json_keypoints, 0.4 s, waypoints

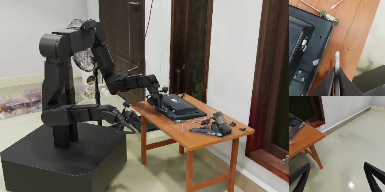R 449 -228 104, 94 1 -34, 0 -100 -1, 99. L 445 143 66, 42 -18 -89, -38 -93 1, 8. Camera 985 -1606 805, -32 88 -34, 94 34 0
{"right": {"points": [335.9, -228.5, 145.1, 448.6, -168.5, 104.9, 448.9, -287.3, 103.9]}, "left": {"points": [393.8, 165.2, 172.6, 439.2, 130.2, 66.2, 449.8, 156.6, 65.9]}}

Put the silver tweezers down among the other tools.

{"left": {"points": [544.9, 121.6, 166.8, 597.8, 103.4, 60.2, 600.6, 123.2, 60.1]}}
